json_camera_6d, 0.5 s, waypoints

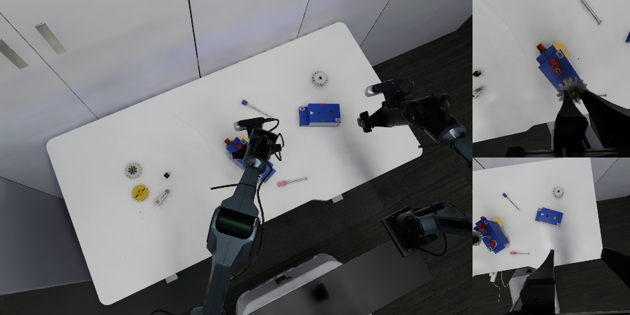R 390 -113 1028, -11 -4 99, 95 -31 9, 84. L 56 -6 1135, -4 17 99, 98 -18 7, 28. Camera 1229, 2 -26 -96
{"right": {"position": [0.390, -0.113, 1.028], "rotation": [-0.300, -0.951, -0.072, 0.948, -0.306, 0.089], "gripper": 0.084}, "left": {"position": [0.056, -0.006, 1.135], "rotation": [-0.189, -0.970, 0.156, 0.981, -0.180, 0.071], "gripper": 0.028}}

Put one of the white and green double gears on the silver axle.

{"right": {"position": [0.391, -0.113, 1.028], "rotation": [-0.300, -0.951, -0.071, 0.948, -0.306, 0.088], "gripper": 0.085}, "left": {"position": [0.055, -0.011, 1.136], "rotation": [-0.179, -0.975, 0.135, 0.983, -0.172, 0.065], "gripper": 0.012}}
